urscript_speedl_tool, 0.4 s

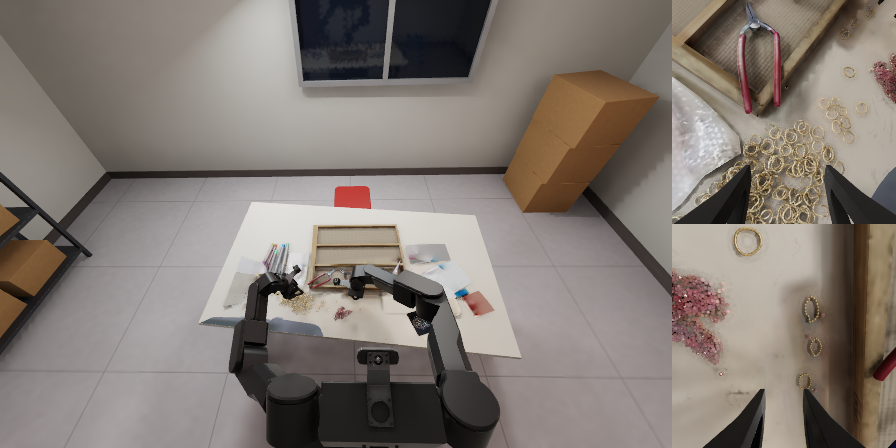R 56 1172 630, -4 100 -2, 20 3 98, 25. L -201 1119 641, 55 79 26, 54 -11 -83, 49. Camera 1216, -2 74 68, 100 3 0

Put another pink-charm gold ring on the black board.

speedl(in_tool([0.037, 0.016, 0.060, 0.01, 0.00, -0.05]), a=5) # right
rq_move(189) # right
speedl(in_tool([0.000, 0.000, 0.000, 0.00, 0.00, 0.00]), a=5) # left
rq_move(128) # left
